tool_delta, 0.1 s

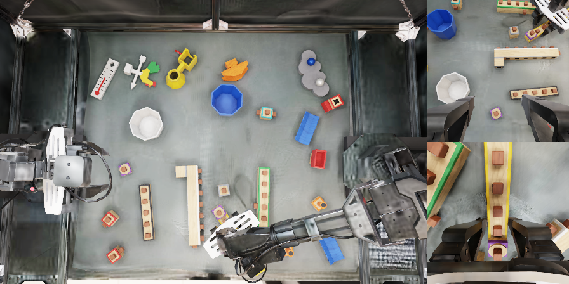R 45 848 -154, 0 100 0, -82 0 -57, 31. L -222 598 1, 56 83 0, 2 -1 -100, 56. Camera 864, 1 100 10, 100 -1 0

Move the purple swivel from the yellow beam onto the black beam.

R501499502500500500486 L505506521498496485499
